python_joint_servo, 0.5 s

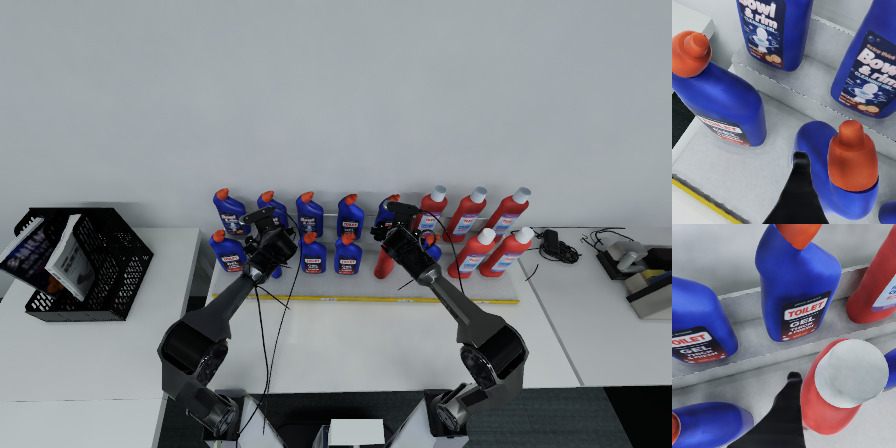R joints 33 95 -88 -38 61 59, 417 -178 281, 66 -22 -72, -29 -96 2, 71. L joints -28 98 -85 42 62 -72, 421 211 249, 61 37 -70, 50 -87 -3, 64. Camera -71 30 947, 62 -4 -79, -2 -100 3
right.servo_j([0.573, 1.655, -1.534, -0.672, 1.068, 1.021])
right.gripper.move(0.071)
left.servo_j([-0.497, 1.713, -1.491, 0.742, 1.085, -1.253])
left.gripper.move(0.064)

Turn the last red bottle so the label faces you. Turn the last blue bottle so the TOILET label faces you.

right.servo_j([0.547, 1.731, -1.525, -0.745, 1.014, 1.140])
right.gripper.move(0.019)
left.servo_j([-0.468, 1.813, -1.540, 0.801, 1.100, -1.381])
left.gripper.move(0.011)
